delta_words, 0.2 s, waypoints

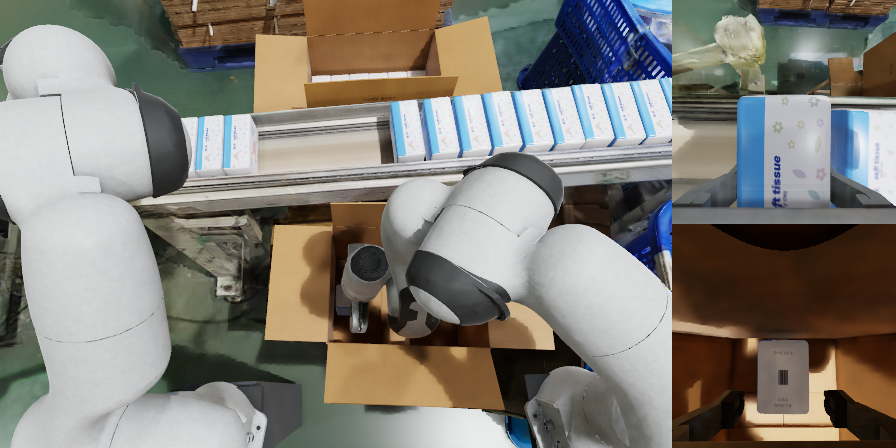R 19 1086 219, -8 100 0, 3 0 100, 68. L -514 835 508, 5 100 0, 100 -5 5, 47. Camera 906, -3 94 35, 100 3 0

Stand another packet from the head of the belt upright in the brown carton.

R right 6 up 61 near 2 tipaway 0 close 1 L right 8 up 60 near 8 tipnear 1 ccw 1 tipright 1 close 3
